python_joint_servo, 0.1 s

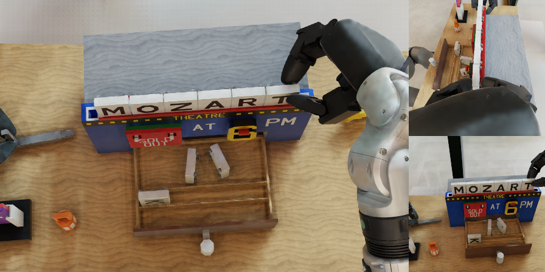R joints -62 -29 11 27 -35 35 55, 405 -102 232, -13 73 -67, 99 14 -3, 12, tips -25 70 123, -24 89 121, -58 39 54. L joints -53 60 -61 27 -29 27 5, 381 240 100, 12 -53 -84, 98 21 0, 4, tips 11 77 121, 10 82 120, 46 35 50. Camera 144 -8 880, 31 0 -95, 2 -100 0
right.servo_j([-1.086, -0.499, 0.196, 0.470, -0.618, 0.607, 0.963])
right.gripper.move(0.012)
right.move_thumb(-0.025, 0.070, 0.123)
right.move_index(-0.024, 0.089, 0.121)
right.move_middle(-0.058, 0.039, 0.054)
left.servo_j([-0.916, 1.048, -1.070, 0.463, -0.514, 0.475, 0.087])
left.gripper.move(0.004)
left.move_thumb(0.011, 0.077, 0.121)
left.move_index(0.010, 0.082, 0.120)
left.move_middle(0.046, 0.035, 0.050)

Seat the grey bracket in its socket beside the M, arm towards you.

right.gripper.move(0.000)
left.servo_j([-0.925, 1.052, -1.070, 0.450, -0.515, 0.488, 0.084])
left.gripper.move(0.000)
